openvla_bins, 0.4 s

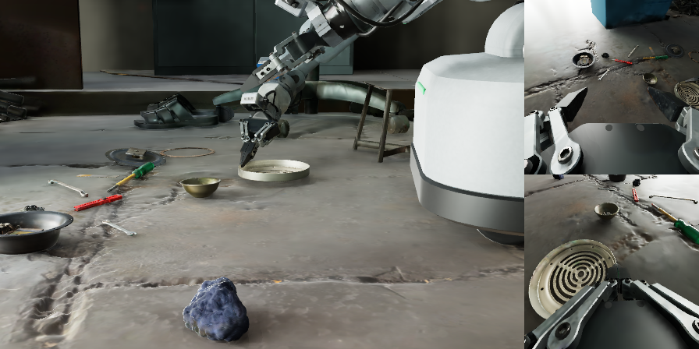R -41 -24 1476, -35 77 -54, -89 -9 44, 2. L -13 -129 1017, -76 52 39, 30 -25 92, 101. Camera 303, 0 -98 -20

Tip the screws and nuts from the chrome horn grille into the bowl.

128 128 128 128 128 127 60 128 128 128 128 128 128 255
